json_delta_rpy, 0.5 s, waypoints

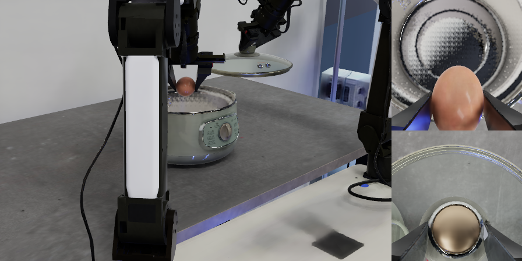R 404 -292 229, 62 1 -78, 2 -100 0, 45. L 316 -15 187, 34 -32 -88, -68 -73 0, 41. Camera -471 596 457, 73 -59 -35, -63 -78 0

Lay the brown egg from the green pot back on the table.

{"right": {"position": {"x": -8.4, "y": 151.3, "z": 16.3}, "rotation": {"roll": 0.6, "pitch": -4.0, "yaw": 20.5}, "grip": 0.00}, "left": {"position": {"x": -89.9, "y": 32.8, "z": -72.5}, "rotation": {"roll": -3.2, "pitch": -3.7, "yaw": -0.2}, "grip": 0.35}}
